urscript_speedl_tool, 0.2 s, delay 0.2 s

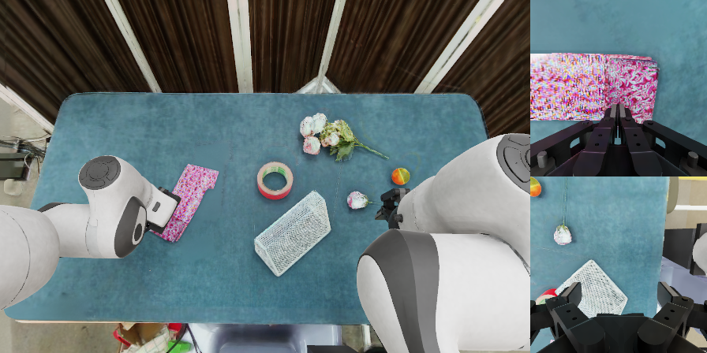R 213 548 81, -2 100 -3, 0 -3 -100, 85. L -282 813 191, 0 100 0, -41 0 -91, 1. Camera 851, 0 94 35, 100 0 0

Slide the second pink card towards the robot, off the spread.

speedl(in_tool([0.000, 0.000, 0.000, 0.00, 0.00, 0.00]), a=5) # right
rq_move(0) # right
speedl(in_tool([0.004, 0.009, 0.010, 0.00, 0.00, 0.00]), a=5) # left
rq_move(255) # left
